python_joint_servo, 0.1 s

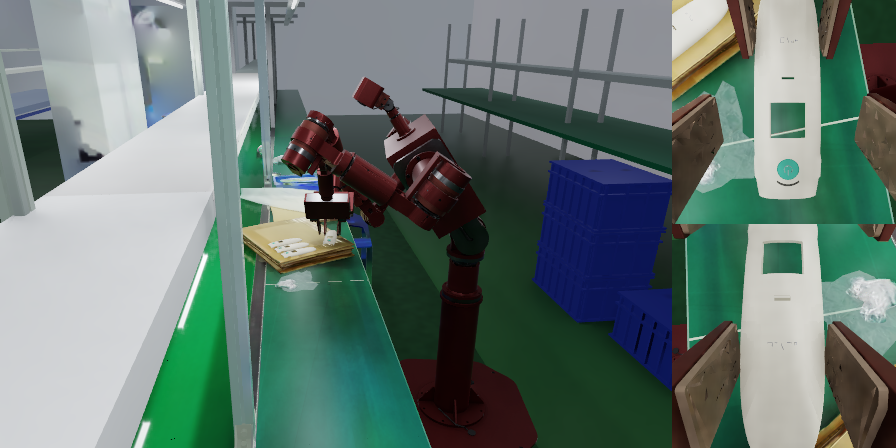R joints 163 -104 -97 -102 40 123 -46, 454 -23 153, 2 67 -75, 100 -3 -1, 36. L joints -68 86 26 -115 -114 34 -5, 456 31 179, -3 -40 -91, -100 3 2, 59. Base. Head 6 60. Camera 333 1569 762, 6 -94 -34, -100 -7 0
right.servo_j([2.837, -1.819, -1.686, -1.785, 0.706, 2.138, -0.811])
right.gripper.move(0.036)
left.servo_j([-1.187, 1.494, 0.460, -2.009, -1.992, 0.592, -0.083])
left.gripper.move(0.059)
base.move(0.000, 0.000, 0.000)
head.move(0.098, 1.052)

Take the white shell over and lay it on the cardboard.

right.servo_j([2.835, -1.813, -1.672, -1.785, 0.689, 2.116, -0.804])
right.gripper.move(0.000)
left.servo_j([-1.187, 1.494, 0.460, -2.009, -1.992, 0.592, -0.082])
left.gripper.move(0.058)
